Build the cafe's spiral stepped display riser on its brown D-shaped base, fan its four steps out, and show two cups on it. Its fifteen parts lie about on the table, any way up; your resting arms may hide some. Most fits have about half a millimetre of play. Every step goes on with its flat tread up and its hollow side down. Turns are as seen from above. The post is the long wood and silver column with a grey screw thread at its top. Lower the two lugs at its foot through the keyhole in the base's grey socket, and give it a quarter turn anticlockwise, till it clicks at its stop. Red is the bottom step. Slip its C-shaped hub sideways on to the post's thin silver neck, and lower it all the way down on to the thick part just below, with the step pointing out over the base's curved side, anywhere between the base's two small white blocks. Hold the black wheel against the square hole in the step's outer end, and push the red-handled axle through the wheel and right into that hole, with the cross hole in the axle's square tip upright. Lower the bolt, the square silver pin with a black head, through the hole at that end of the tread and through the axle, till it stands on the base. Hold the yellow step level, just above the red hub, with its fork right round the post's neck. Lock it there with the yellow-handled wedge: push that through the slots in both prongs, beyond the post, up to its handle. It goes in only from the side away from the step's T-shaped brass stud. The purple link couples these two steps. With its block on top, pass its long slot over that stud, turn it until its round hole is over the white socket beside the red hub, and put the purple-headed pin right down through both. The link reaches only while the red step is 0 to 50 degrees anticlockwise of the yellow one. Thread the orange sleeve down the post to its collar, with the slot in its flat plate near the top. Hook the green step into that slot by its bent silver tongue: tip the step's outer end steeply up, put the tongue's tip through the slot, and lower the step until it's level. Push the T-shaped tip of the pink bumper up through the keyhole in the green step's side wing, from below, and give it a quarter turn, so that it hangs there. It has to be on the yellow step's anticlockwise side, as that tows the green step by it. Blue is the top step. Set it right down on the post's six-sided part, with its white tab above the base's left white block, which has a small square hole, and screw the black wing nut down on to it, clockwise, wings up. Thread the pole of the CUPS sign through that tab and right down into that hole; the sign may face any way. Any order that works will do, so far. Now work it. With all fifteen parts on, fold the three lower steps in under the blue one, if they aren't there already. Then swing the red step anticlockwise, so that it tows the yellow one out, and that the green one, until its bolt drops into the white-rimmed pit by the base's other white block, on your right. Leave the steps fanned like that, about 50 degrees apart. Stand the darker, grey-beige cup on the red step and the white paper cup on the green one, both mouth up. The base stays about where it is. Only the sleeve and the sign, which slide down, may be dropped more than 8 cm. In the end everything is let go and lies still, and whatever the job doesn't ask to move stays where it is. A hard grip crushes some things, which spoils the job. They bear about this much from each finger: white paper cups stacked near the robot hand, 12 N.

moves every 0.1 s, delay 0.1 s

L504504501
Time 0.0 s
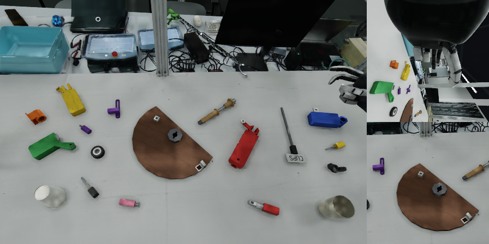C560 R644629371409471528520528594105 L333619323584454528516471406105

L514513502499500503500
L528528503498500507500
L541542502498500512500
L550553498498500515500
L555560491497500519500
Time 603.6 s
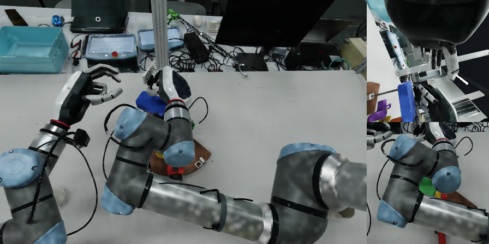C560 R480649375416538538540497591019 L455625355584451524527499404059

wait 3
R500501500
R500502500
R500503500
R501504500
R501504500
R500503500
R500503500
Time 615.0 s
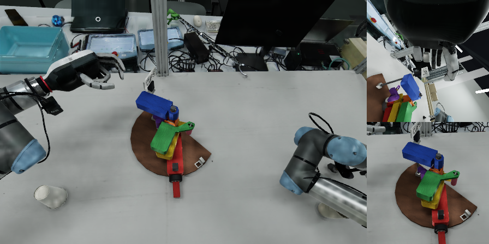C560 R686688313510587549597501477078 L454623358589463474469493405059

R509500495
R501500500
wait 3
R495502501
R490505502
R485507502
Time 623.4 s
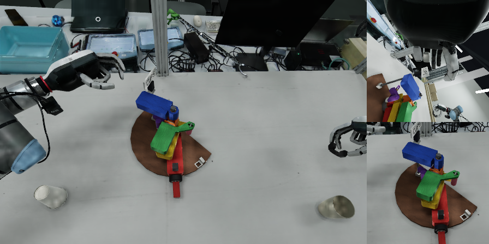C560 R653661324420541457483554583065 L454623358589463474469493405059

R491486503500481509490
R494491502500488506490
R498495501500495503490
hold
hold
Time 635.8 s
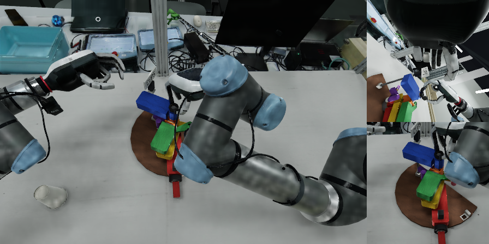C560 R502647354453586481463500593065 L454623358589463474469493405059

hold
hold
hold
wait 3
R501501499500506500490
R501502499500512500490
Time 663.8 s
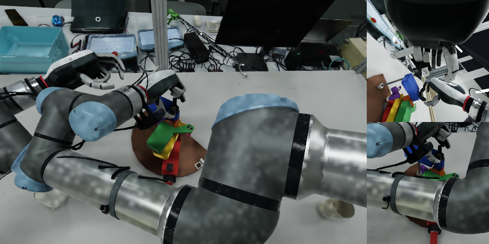C560 R501649353526596493525500597074 L454623358589463474469493405059

hold
R499488500501500504500
R500478500501500508500
R503482499503499515500
R506496499503499518500
R505504499504498521505
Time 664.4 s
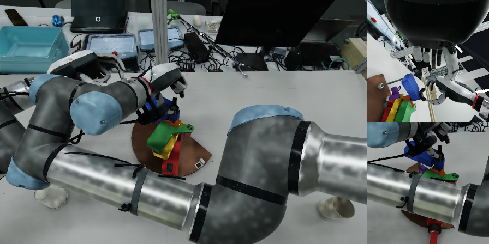C560 R500642353513599496524500597074 L454623358589463474469493405059

R506505500504499521505
R505504499504499521505
R505504499504499521505
R505504499504499521505
R505504500504499521505
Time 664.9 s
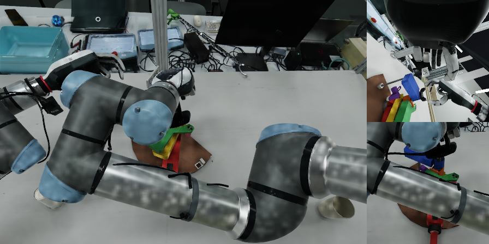C560 R501643353480598503521501598075 L454623358589463474469493405059

R505504500504499521505
R504503500504498521505
R504504499504498522505
R504504499504498521505
R504504499503499521505
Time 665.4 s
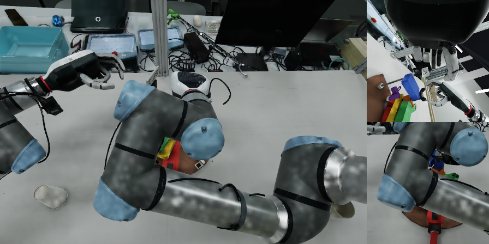C560 R502643353448585509518501598075 L454623358589463474469493405059

R504503500504499521500
R504503499504499522500
R505504499504498521500
R503507498503498517500
R503508498502499512500
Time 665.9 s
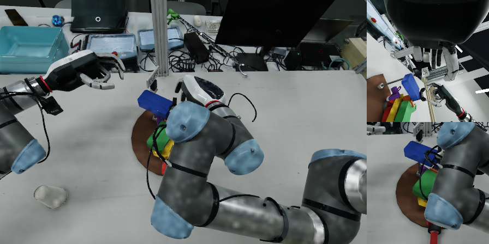C560 R503643353423562512515500599076 L454623358589463474469493405059

R502509498502500509500
R502508498501500508500
R501507498501499507500
R501506498500499503490
R501507498500500501490
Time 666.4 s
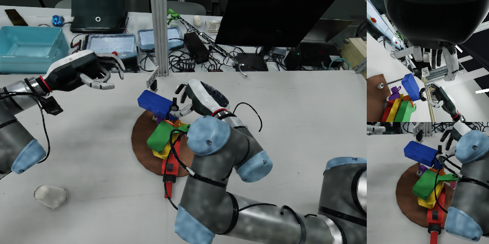C560 R504645353415550513515500599076 L454623358589463474469493405059

R501507499
R500507499
R501507499
R501507498
R501507498
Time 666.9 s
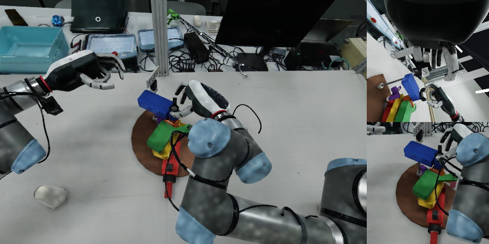C560 R504647353414550513515500599074 L454623358589463474469493405059

R501507499
R501507499
R501507499
R501506498
R501507499
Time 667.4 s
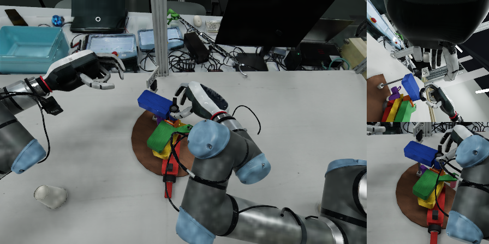C560 R504648353414550513515500599074 L454623358589463474469493405059

R501507499
R501506499
R501505498
R501504498
R501504498
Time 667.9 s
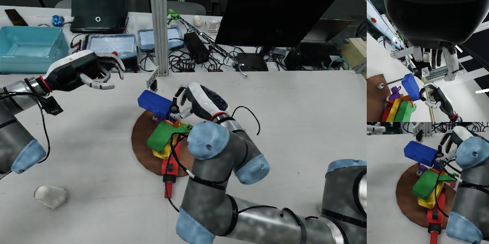C560 R504649353414550513515500599074 L454623358589463474469493405059

R501503499
R501503499
hold
hold
R499500500500500500460
R500500500500500500460
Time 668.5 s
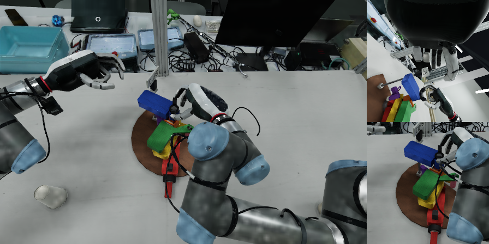C560 R504650353414550513515500599069 L454623358589463474469493405059

R500500500500500500460
R500500500500499500460
R500500500500499500460
hold
hold
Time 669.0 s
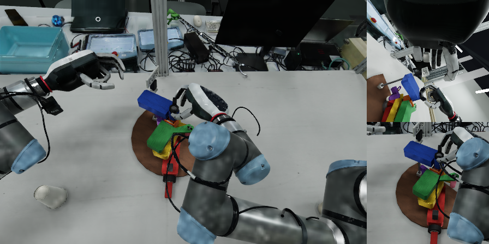C560 R504650353414550513514500599065 L454623358589463474469493405059

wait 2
R500500499500506500490
R499500498500512500490
R498500497500517500490
R498500497499517500490
R498500498499516500490
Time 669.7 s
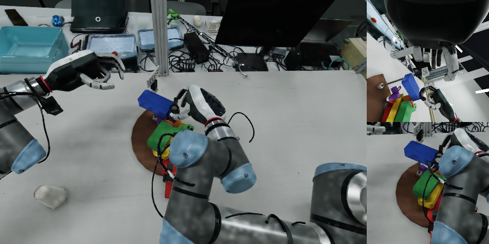C560 R504650352417550525529500596065 L454623358589463474469493405059

R498500498500516500490
R497500498500516500490
R497500497500517500490
R497500497499516500490
R497500497500516500490
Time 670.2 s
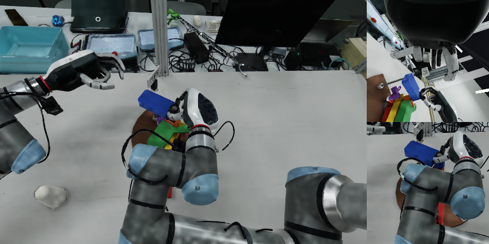C560 R504650352426550545552500585065 L454623358589463474469493405059

R497500498500516500490
R497500498500517500490
R497500498500517500490
R497500498500517501490
R497500498500516501490
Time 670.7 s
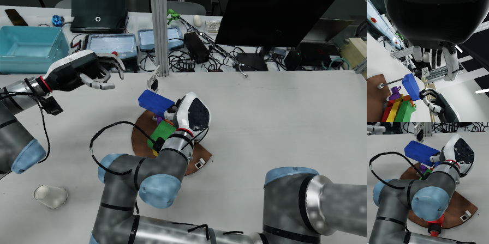C560 R503650351441550563573499569065 L454623358589463474469493405059

R497500498499516501490
R496500498499516500490
R497500499499517500490
R498500500500515500490
R499500499500514500490
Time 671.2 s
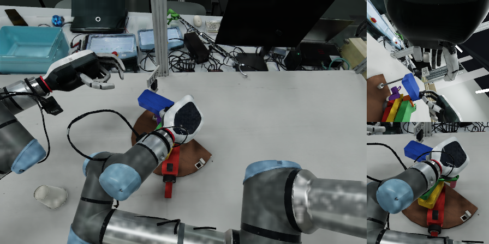C560 R502650351458550576588500548065 L454623358589463474469493405059

R499500499500511500490
R499500499500511501490
R499500500500510501490
R499500500500510501490
R499500500499506500490
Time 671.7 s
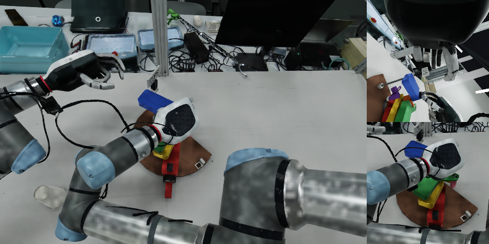C560 R501650351472550582595499532065 L454623358589463474469493405059

hold
hold
hold
hold
R500500500500500501514
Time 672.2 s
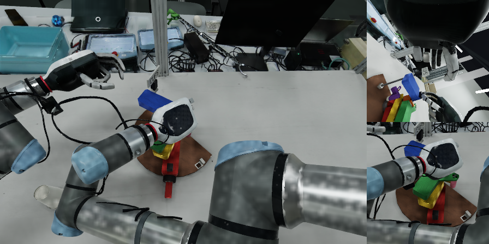C560 R501650351475550583596499529065 L454623358589463474469493405059

R500500500500500501512
R500501500500500500511
hold
hold
hold
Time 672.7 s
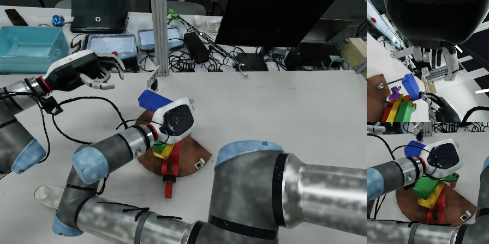C560 R501650351476550583596499529066 L454623358589463474469493405059

R499499499500500501514
R499499499500500501514
R500499499500500501510
R501500500500500500505
R501500500500500500505
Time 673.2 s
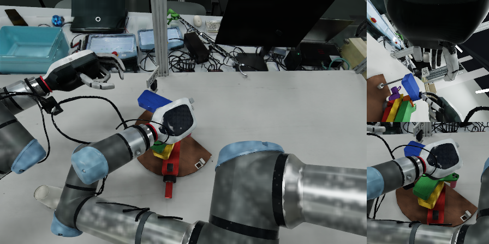C560 R501650350475550583596500529073 L454623358589463474469493405059

R501500500500500500505
hold
hold
hold
hold
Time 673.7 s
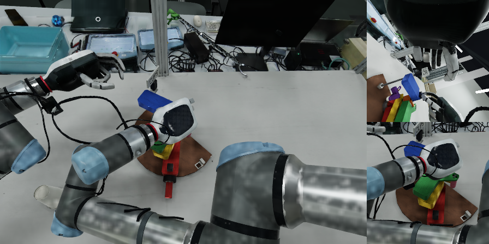C560 R501650350475550583596500529074 L454623358589463474469493405059

R506487496498500500500
R511473492497499500500
R515475490496499500506
R516488492496499500506
R515497492496500500506
R515497492496499501505
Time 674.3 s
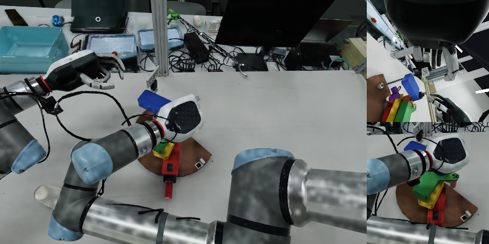C560 R506643347474554580595502530075 L454623358589463474469493405059

R515497492496499500505
R515497492496499501500
R515497491496500500500
R513497492497500501500
R513498492496499500500
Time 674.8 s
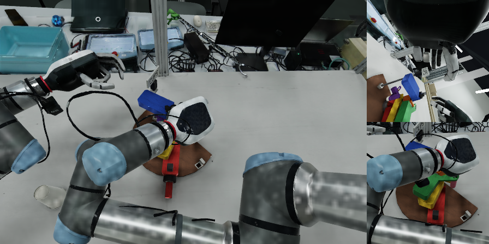C560 R512642342472559576595504531076 L454623358589463474469493405059

R513498492496498501500
R515498491495498501500
R515499491495498501500
R514499491495498500500
R514499491495498500500
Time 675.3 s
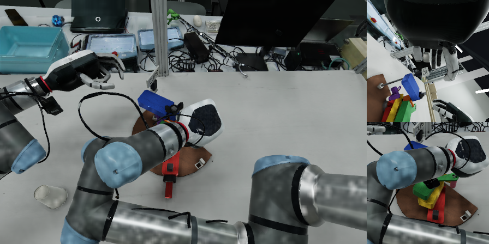C560 R518642338470564571594507534076 L454623358589463474469493405059

R514498491496498501500
R511499494497498501500
R510502493495497501500
R509505492493495501500
R511506490492493501500
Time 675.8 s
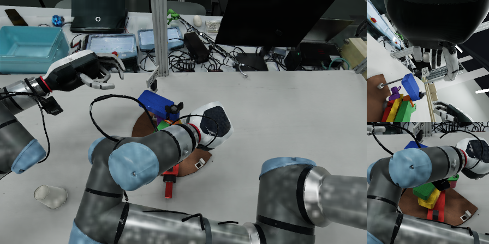C560 R523642334466569564592511537076 L454623358589463474469493405059

R511506491492493501500
R508504494495495501500
R505506495494494501500
R504509494493492502500
R504512492490490502500
